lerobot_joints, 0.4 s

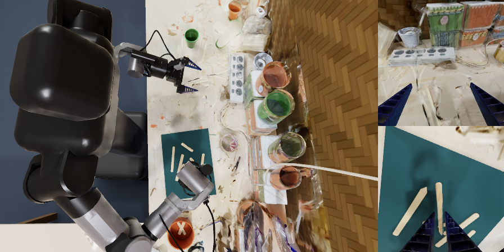R joints -41 -50 48 -99 -58 82 19, 320 -205 18, 0 0 -100, -86 -51 0, 20. L joints 33 15 -11 -116 15 2 94, 334 228 84, 95 -12 -30, -12 -99 3, 103. Camera 309 -190 1102, -1 19 -98, 100 4 0
{"right_j1.pos": -40.8, "right_j2.pos": -49.6, "right_j3.pos": 48.4, "right_j4.pos": -99.1, "right_j5.pos": -57.9, "right_j6.pos": 81.7, "right_j7.pos": 18.7, "right_grip.pos": 19, "left_j1.pos": 32.5, "left_j2.pos": 15.3, "left_j3.pos": -11.0, "left_j4.pos": -116.1, "left_j5.pos": 14.7, "left_j6.pos": 2.2, "left_j7.pos": 94.2, "left_grip.pos": 100}

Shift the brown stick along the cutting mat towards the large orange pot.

{"right_j1.pos": -40.2, "right_j2.pos": -49.4, "right_j3.pos": 48.6, "right_j4.pos": -98.7, "right_j5.pos": -57.5, "right_j6.pos": 81.1, "right_j7.pos": 18.5, "right_grip.pos": 0, "left_j1.pos": 32.5, "left_j2.pos": 15.3, "left_j3.pos": -11.0, "left_j4.pos": -116.1, "left_j5.pos": 14.7, "left_j6.pos": 2.2, "left_j7.pos": 94.2, "left_grip.pos": 100}
